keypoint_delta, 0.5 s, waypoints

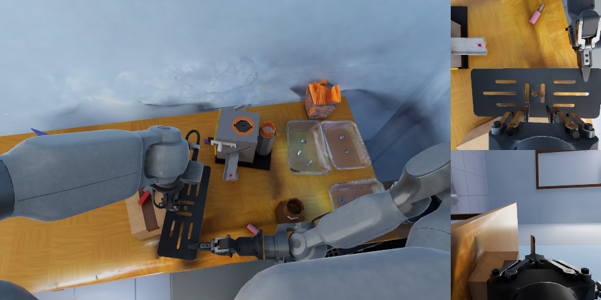R -91 835 126, -100 9 0, -9 -100 2, 2. L -123 770 228, 0 100 0, -14 0 -99, 30. Camera 990, 0 90 44, 100 0 0

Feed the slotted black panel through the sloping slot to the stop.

R563451530547604497531619499 L499496501499499506498499497
